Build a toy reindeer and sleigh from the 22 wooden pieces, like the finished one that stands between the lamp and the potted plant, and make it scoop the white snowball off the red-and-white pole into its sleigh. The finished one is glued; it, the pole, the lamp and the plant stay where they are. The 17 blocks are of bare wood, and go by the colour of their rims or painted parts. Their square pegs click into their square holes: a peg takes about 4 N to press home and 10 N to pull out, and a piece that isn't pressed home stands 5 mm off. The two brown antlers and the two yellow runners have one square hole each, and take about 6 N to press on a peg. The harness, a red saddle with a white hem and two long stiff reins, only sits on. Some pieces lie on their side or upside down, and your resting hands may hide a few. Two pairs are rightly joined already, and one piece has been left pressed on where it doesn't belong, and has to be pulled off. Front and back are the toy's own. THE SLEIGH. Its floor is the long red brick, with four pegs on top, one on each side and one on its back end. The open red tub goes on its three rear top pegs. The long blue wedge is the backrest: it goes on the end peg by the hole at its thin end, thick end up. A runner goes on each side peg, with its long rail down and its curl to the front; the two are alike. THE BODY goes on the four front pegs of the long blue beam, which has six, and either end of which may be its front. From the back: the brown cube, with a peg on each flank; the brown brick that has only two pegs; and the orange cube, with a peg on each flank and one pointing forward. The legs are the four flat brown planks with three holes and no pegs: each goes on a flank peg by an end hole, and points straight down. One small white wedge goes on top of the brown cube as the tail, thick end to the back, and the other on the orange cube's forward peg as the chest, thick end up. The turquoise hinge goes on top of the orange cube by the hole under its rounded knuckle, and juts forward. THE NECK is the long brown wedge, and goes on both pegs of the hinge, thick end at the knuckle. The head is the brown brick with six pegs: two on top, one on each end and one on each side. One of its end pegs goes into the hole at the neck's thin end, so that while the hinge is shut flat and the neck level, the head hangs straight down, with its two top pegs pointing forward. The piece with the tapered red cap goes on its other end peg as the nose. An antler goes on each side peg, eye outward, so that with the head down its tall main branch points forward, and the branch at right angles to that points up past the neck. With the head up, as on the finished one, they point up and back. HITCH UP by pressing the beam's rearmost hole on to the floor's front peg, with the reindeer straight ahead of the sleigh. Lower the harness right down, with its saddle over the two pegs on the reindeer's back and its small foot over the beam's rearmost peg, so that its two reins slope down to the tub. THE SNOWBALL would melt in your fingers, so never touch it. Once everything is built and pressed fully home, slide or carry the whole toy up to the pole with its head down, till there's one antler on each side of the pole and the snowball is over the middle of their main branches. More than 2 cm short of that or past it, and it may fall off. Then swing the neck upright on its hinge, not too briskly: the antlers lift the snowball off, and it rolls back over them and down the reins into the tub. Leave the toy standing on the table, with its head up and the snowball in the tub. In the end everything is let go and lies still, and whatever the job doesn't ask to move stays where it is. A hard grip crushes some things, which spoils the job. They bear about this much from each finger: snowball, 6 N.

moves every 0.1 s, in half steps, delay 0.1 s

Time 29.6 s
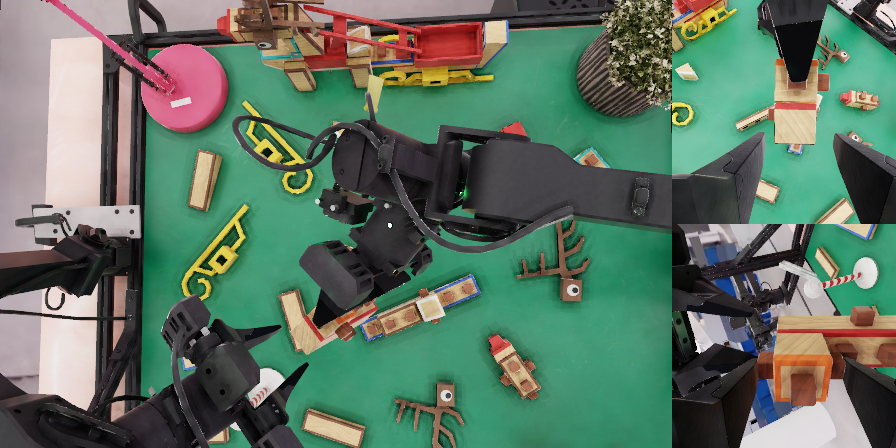C583 R486635228440531426537592509053 L478632216557576533562487422043

hold
L507514507499502499500
L513528509
L520534511
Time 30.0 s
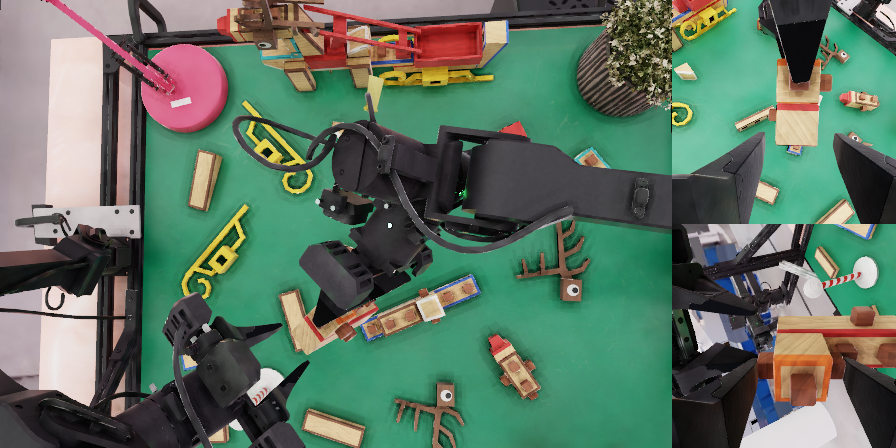C583 R486635228440531426537592509053 L478633217557575532562487422043

L522528512
L517522511
L514518508
L509512503
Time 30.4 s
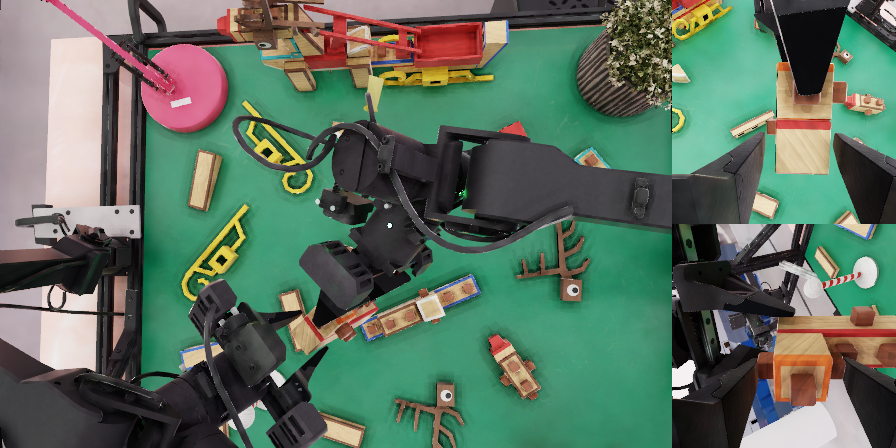C583 R486635228440531426537592509053 L482639219558575532561486422043

L504506501
L503504500499500501473
L501502499499502501473
L500500500500502500483
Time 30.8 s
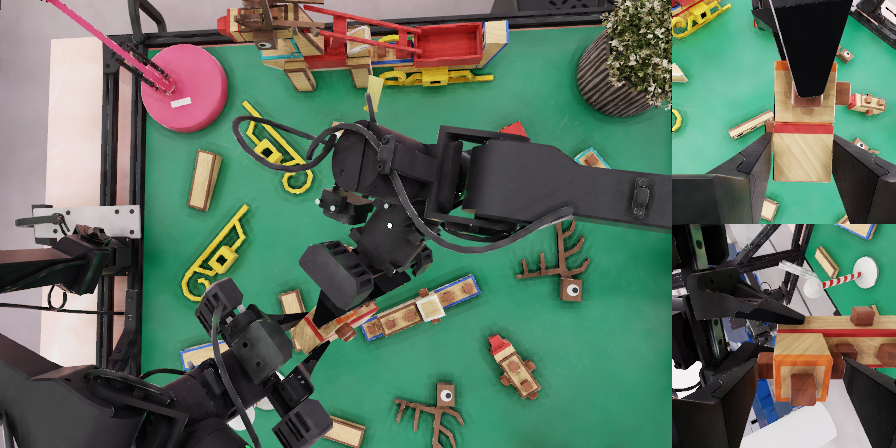C583 R486635228440531426537592509053 L483640220557576531561486422032

L500502500500500500486
L500500500500500500486
L500500500500500500486
L501502499
L500504497
L498504496
L500506497499500501490
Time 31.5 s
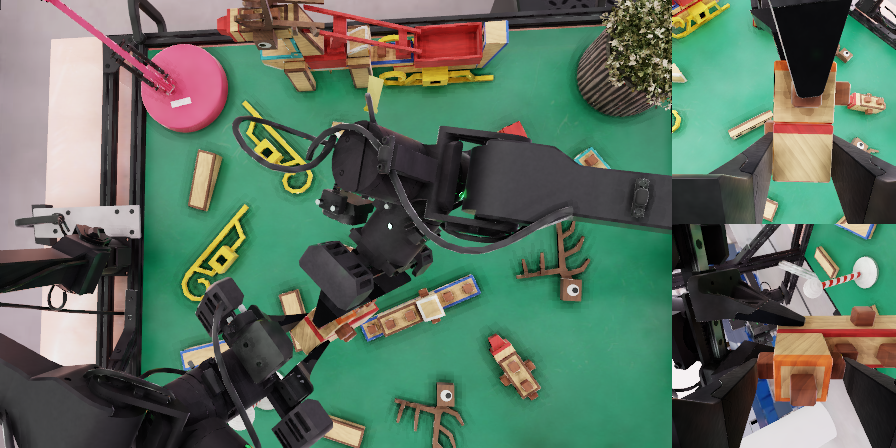C583 R486636227440532426537592509053 L483640220558576531561486422031

L498506496
L497506494
L496506493
L496506493
